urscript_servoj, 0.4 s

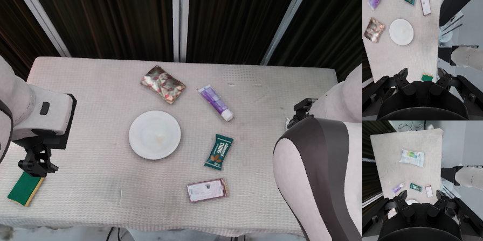R joints 0 -42 1 -152 1 113 46, 340 -247 333, 5 0 -100, -100 1 -5, 85. L joints -1 -40 0 -154 0 112 44, 320 248 304, -4 0 -100, -100 -1 4, 85. Camera 173 -21 848, 38 2 -92, 6 -100 1
servoj([-0.0055, -0.7268, 0.0126, -2.6608, 0.0100, 1.9808, 0.7957]) # right
rq_move(0) # right
servoj([-0.0170, -0.7019, 0.0016, -2.6958, 0.0024, 1.9538, 0.7631]) # left
rq_move(0) # left

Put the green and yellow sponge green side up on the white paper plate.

servoj([0.1723, -0.6848, 0.0514, -2.8383, 0.0413, 2.1232, 0.5929]) # left
